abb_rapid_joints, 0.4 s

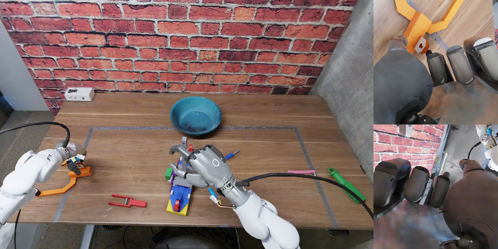R joints -73 -23 -11 -126 -59 28 -15, 405 57 322, 38 87 -31, -60 -3 -80, 26, tips -19 -138 247, -16 -172 247, -3 -137 150, 18 -140 143, 34 -151 127. L joints 64 67 4 -106 48 5 -27, 521 459 71, -5 27 -96, 98 17 0, 45, tips -49 139 239, -48 192 239, -19 146 142, 0 150 131, 19 159 122. Camera 41 8 890, 66 1 -75, 2 -100 0
T_ROB_R: MoveAbsJ [-73.4,-22.8,-10.9,-126.4,-59.3,28.5,-14.9], vmax, fine, tool0;
T_ROB_R: g_MoveTo 25.8;
T_ROB_R: Set_thumb [-19.1,-138.2,246.6];
T_ROB_R: Set_index [-16.4,-171.6,246.8];
T_ROB_R: Set_middle [-3.3,-137.1,150.1];
T_ROB_R: Set_ring [18.2,-140.3,142.8];
T_ROB_R: Set_little [34.3,-151.4,126.6];
T_ROB_L: MoveAbsJ [63.5,67.0,3.8,-105.9,48.2,4.7,-26.9], vmax, fine, tool0;
T_ROB_L: g_MoveTo 44.9;
T_ROB_L: Set_thumb [-49.1,138.8,239.2];
T_ROB_L: Set_index [-48.1,191.9,238.7];
T_ROB_L: Set_middle [-19.1,145.8,141.9];
T_ROB_L: Set_ring [0.0,150.1,131.3];
T_ROB_L: Set_little [18.9,158.8,122.1];

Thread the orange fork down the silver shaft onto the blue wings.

T_ROB_R: g_MoveTo 27.9;
T_ROB_R: Set_thumb [-18.8,-139.0,246.3];
T_ROB_R: Set_index [-16.4,-171.5,246.7];
T_ROB_R: Set_middle [-3.4,-137.2,150.0];
T_ROB_L: MoveAbsJ [65.1,66.9,3.4,-100.5,48.2,1.8,-21.3], vmax, fine, tool0;
T_ROB_L: g_MoveTo 47.9;
T_ROB_L: Set_thumb [-49.0,139.1,239.1];
T_ROB_L: Set_index [-47.9,191.5,238.6];
